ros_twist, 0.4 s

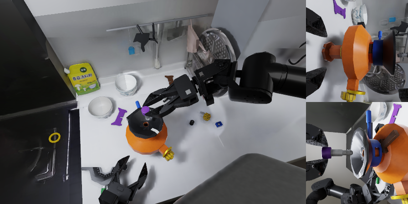R 428 23 296, -1 91 -41, -100 -1 -1, 27. L 345 94 66, 77 -60 -21, -61 -79 0, 67. Camera 143 81 766, 54 -15 -83, -26 -97 0

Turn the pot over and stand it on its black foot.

right_twist: {linear: {x: 0.000, y: 0.002, z: -0.016}, angular: {x: 0.07, y: 0.02, z: -0.01}}
right_gripper: {position: 0.000}
left_twist: {linear: {x: 0.000, y: 0.000, z: 0.000}, angular: {x: 0.00, y: 0.00, z: 0.00}}
left_gripper: {position: 0.066}
